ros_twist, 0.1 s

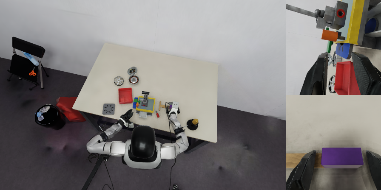R 400 -224 18, 86 -9 -50, -12 -99 -1, 74. L 296 99 110, 81 -58 -10, -22 -14 -96, 31. Camera -149 8 1193, 48 1 -88, 6 -100 2

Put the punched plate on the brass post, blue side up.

right_twist: {linear: {x: -0.003, y: 0.003, z: 0.002}, angular: {x: 0.00, y: 0.00, z: 0.00}}
right_gripper: {position: 0.075}
left_twist: {linear: {x: 0.082, y: 0.034, z: -0.074}, angular: {x: 0.12, y: -0.44, z: -0.17}}
left_gripper: {position: 0.030}
